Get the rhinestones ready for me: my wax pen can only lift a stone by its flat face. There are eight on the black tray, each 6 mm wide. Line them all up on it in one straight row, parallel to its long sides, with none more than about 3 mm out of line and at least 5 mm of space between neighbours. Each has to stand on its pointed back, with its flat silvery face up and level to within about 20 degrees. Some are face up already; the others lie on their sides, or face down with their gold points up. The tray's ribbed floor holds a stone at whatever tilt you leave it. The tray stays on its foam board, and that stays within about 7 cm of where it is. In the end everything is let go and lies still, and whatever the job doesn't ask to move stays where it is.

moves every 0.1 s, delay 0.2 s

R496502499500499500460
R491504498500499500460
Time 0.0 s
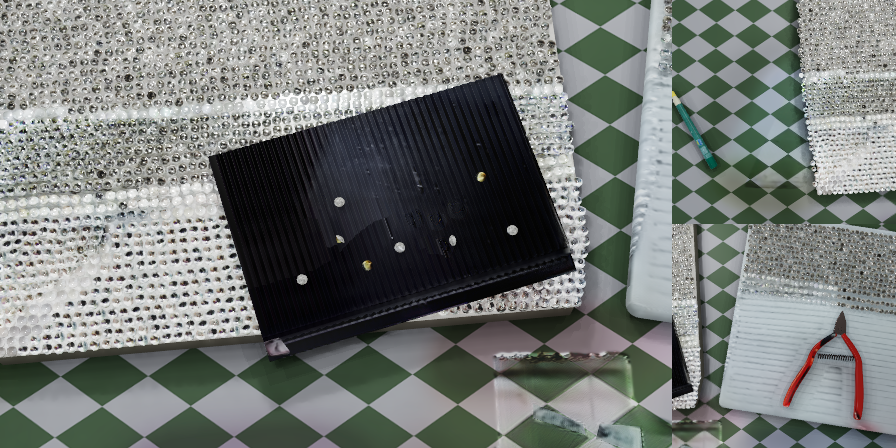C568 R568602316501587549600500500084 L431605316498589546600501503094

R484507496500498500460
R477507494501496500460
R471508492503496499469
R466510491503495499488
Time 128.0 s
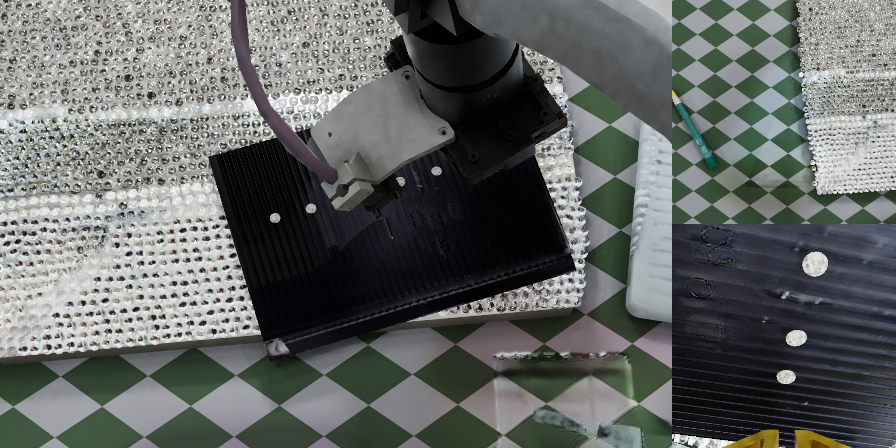C568 R520670331518598509452500588004 L431605315498589546600501503094

R505509498500502497500
R505511498501502497500
R505507498501502497500
R506504497501502497500
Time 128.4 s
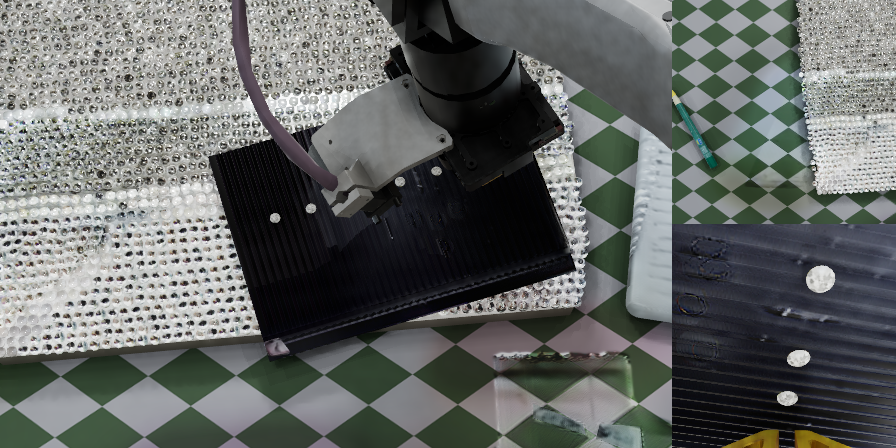C568 R520673331518598509452501588004 L431605315498589546600501503094

R506503497501502497500
R506502497501502498500
R506502497
R506502497
R505501498
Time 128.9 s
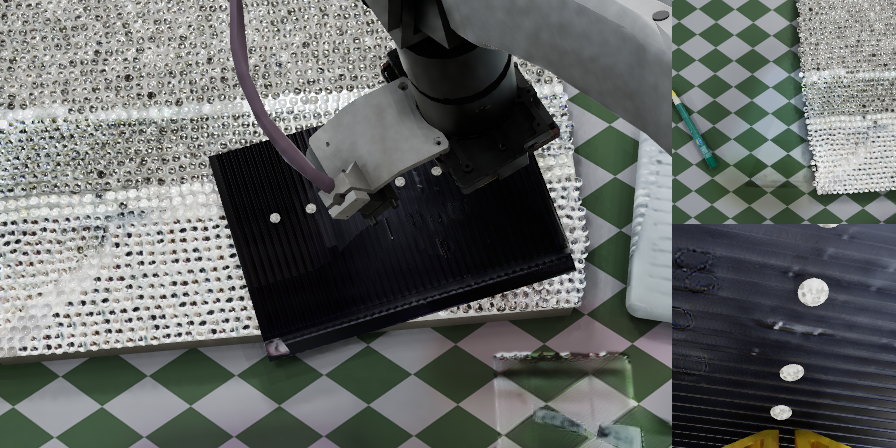C568 R521674330519598508453502588004 L431605315498589546600501503094

R503499500
R503499500
R503499500
R503499499
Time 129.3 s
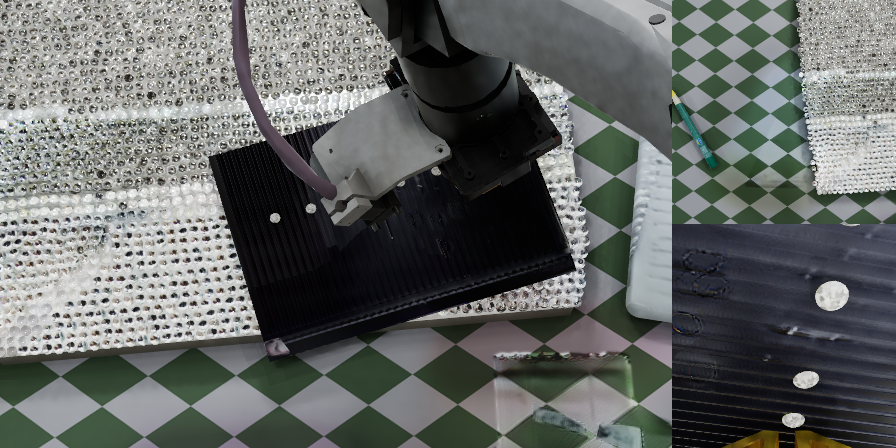C568 R521674330520598509453502588004 L431605315498589546600501503094

R503499500
R504499501
R503499501
R502499500
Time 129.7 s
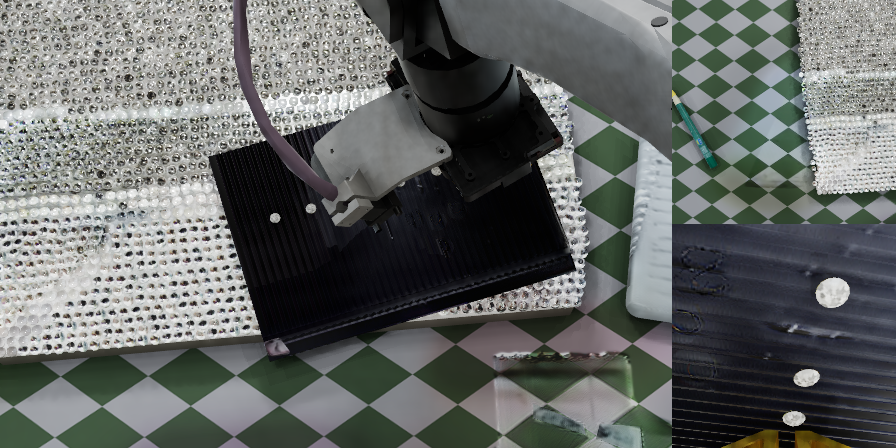C568 R521674330520597509454501589004 L431605315498589546600501503094

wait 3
R501499500500500500525
R501499500499500500526
R500499501500500500514
R499499502
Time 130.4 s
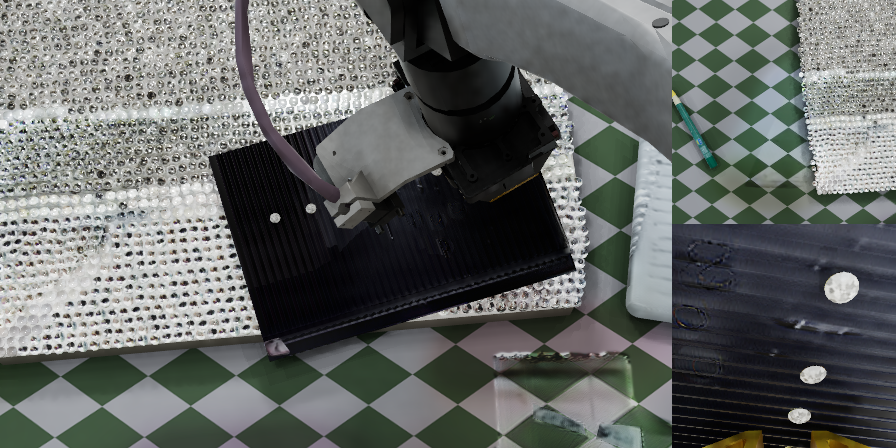C568 R522674330521597509454502589028 L431605315498589546600501503094

R499499502
R499499502
R498494503
R498489504
R496480507
R494473511501499502500
R489469510502494502500
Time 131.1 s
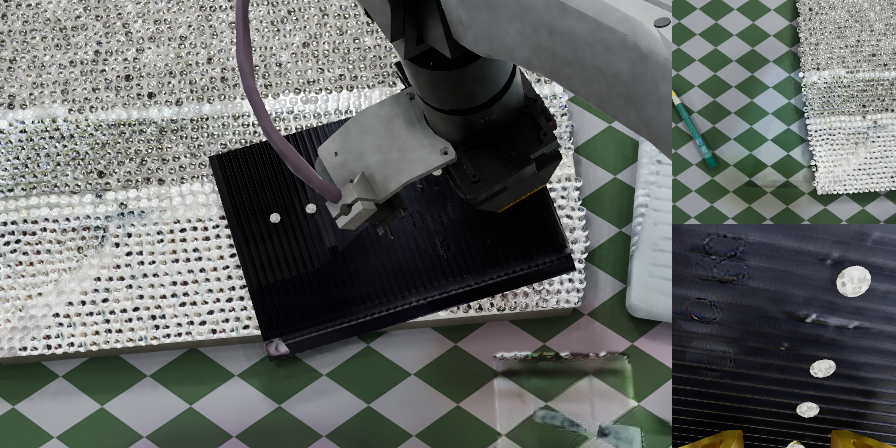C568 R522671330522597508454503588029 L431605315498589546600501503094

R485468508503489502500
R476469499502482502521
R467466493503478502521
R458466488504475502510
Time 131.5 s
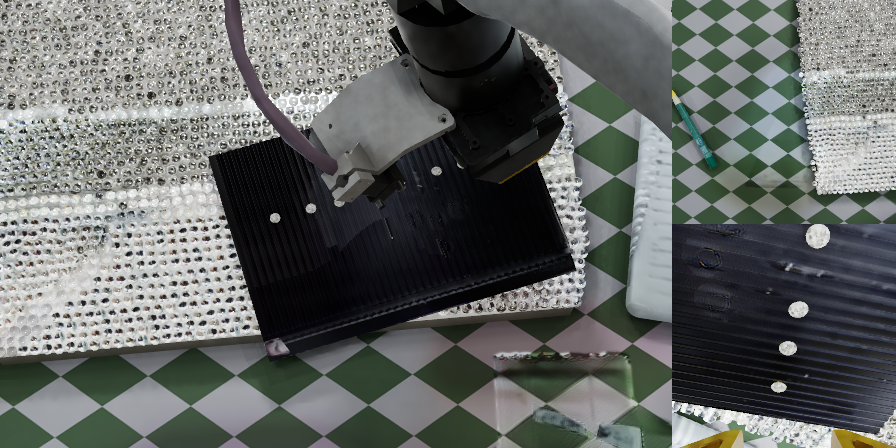C568 R519665330522597508446505584044 L431605315498589546600501503094

R459467488504476503500
R468472491504481502500
R474476493504484502500
R477478494504486502500
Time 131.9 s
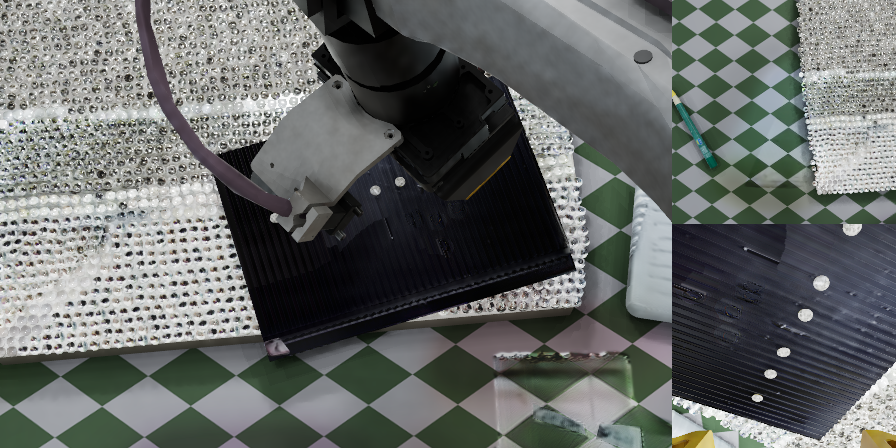C568 R509659327519597513430504571049 L431605315498589546600501503094

R479478494504488502500
R482478496504489502500
R485480498504492503500
R486481498504493503500
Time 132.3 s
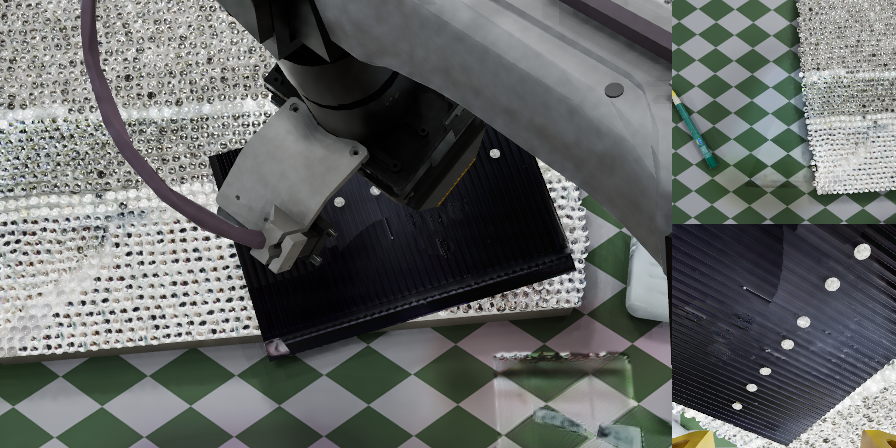C568 R504658324518597515422505563049 L431605315498589546600501503094

R486481498504493502500
R485480497504492502500
R485480497504492503500
R487482497504493502500
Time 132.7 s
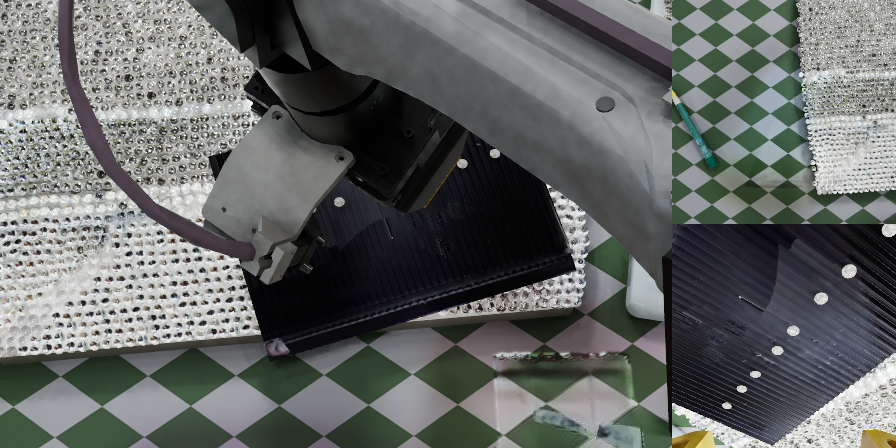C568 R502656323516597516419504558049 L431605315498589546600501503094

R490483499504495502500
R491483500504496503500
R493484501504497503500
R493484501504498503500
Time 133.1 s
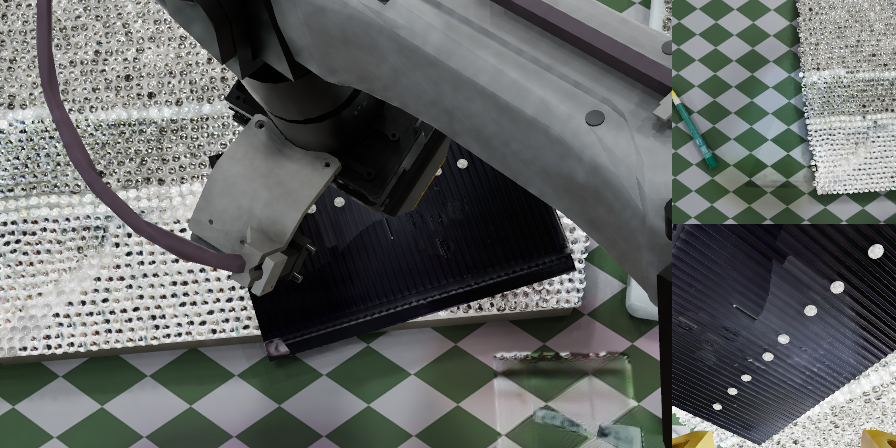C568 R500656322516597516417504555049 L431605315498589546600501503094

R493484501503498503500
R493484501503498503500
R494487500503498502500
R496492499
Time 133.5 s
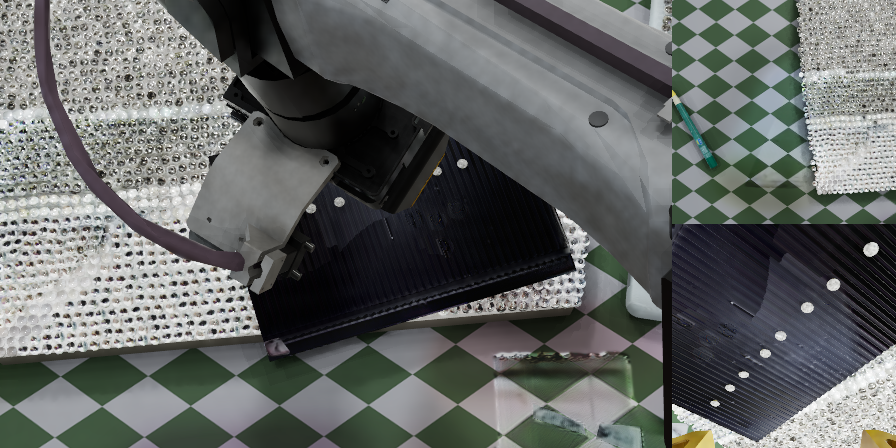C568 R500654323515597518416502555049 L431605315498589546600501503094

R499497499
hold
hold
hold
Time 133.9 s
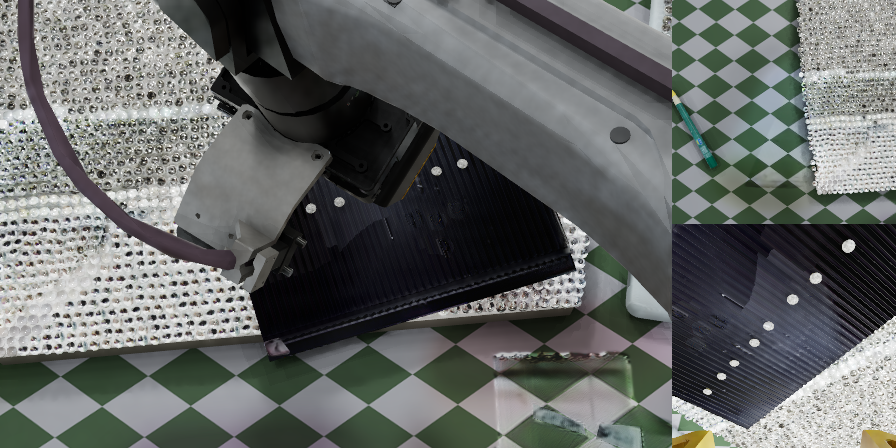C568 R498651323513597520416500554049 L431605315498589546600501503094

hold
hold
hold
hold
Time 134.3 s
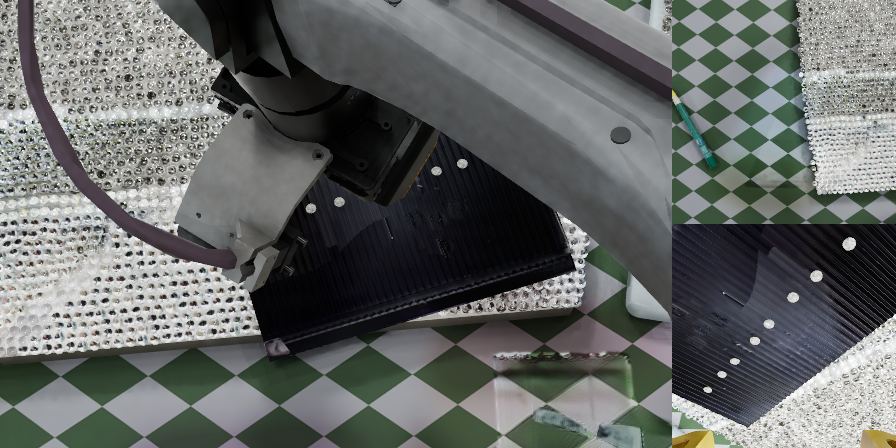C568 R499651323513597520416501554049 L431605315498589546600501503094

hold
hold
hold
hold
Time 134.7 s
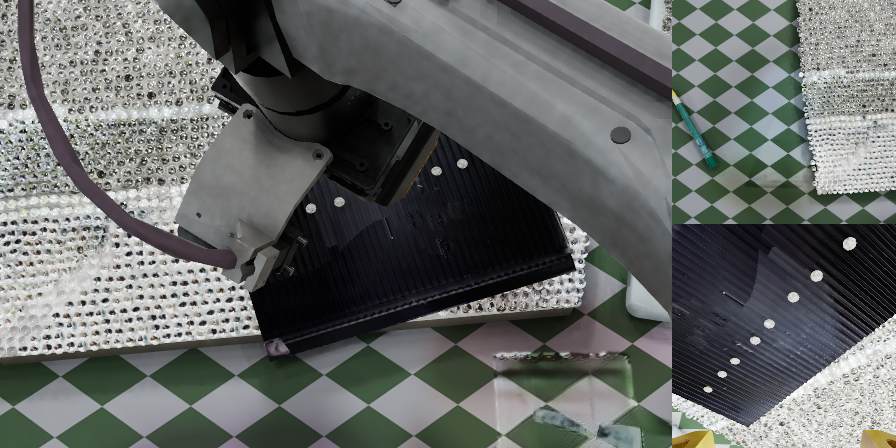C568 R499651323513597520416501554049 L431605315498589546600501503094

hold
hold
hold
hold
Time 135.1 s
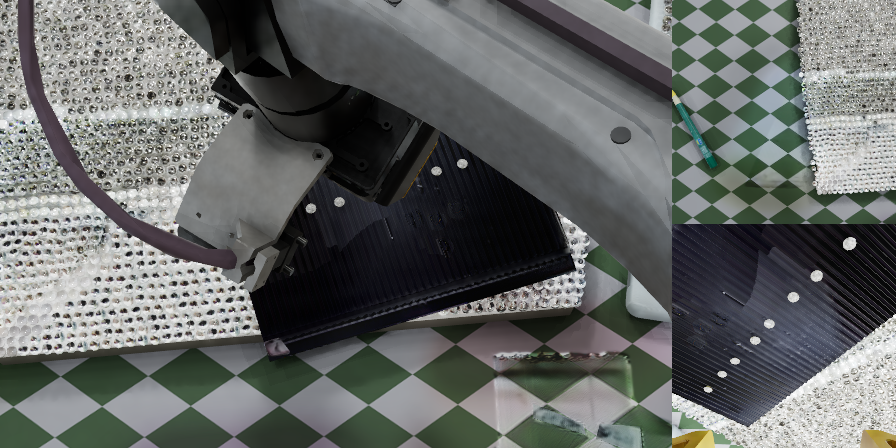C568 R499651323513597520416501554049 L431605315498589546600501503094

done
